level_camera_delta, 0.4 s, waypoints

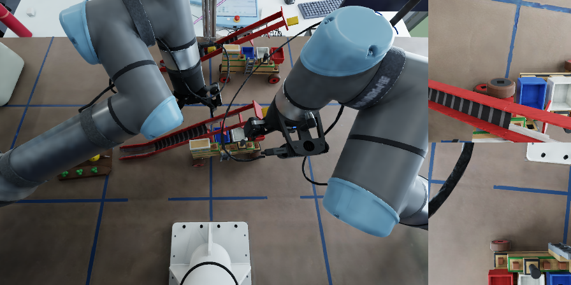R 152 455 173, 0 100 0, -99 0 -13, 84. L -43 471 236, 12 95 -27, 99 -9 10, 84. Camera 699, 1 95 32, 100 -1 0

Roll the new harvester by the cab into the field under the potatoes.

R509504501500500501499 L505517427530496514499
